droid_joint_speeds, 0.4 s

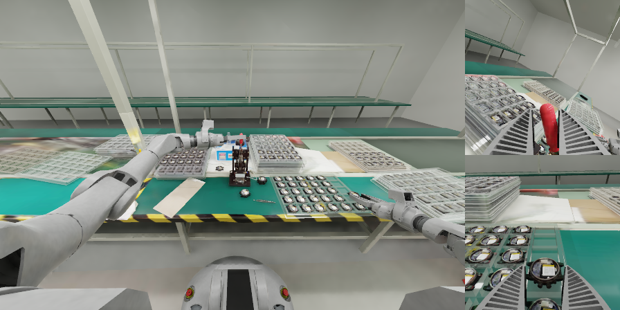R joints -90 -41 32 -81 31 -17 33, 400 -620 50, 91 2 -42, 2 -100 0, 53. L joints 20 25 30 -59 -51 34 -53, 579 -24 299, 37 -93 -8, -81 -37 45, 35. Base. Camera -121 25 597, 86 0 -50, 0 -100 0

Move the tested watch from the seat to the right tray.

[0.14, -0.05, -0.12, 0.22, -0.05, 0.09, 0.11, 0.65, 0.00, 0.00, 0.00, 0.00, 0.00, 0.00, 0.00, 0.71, 0.000, 0.000, 0.000]
